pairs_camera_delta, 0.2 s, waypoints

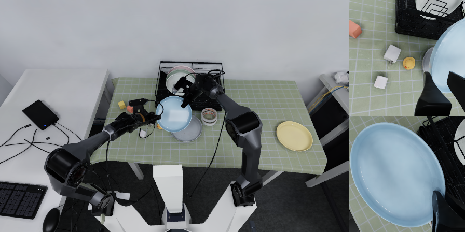R 54 -77 982, -31 31 90, 52 -73 44, 5. L -107 5 933, 32 -8 94, 94 -9 -33, 29. Camera 978, -3 -55 -83

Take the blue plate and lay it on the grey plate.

R: position x=+0 y=+3 z=+2 rotation rx=-0.6 ry=-0.1 rz=+0.1 grip=-5 | L: position x=+1 y=+0 z=+0 rotation rx=+0.0 ry=+0.1 rz=+0.0 grip=-1
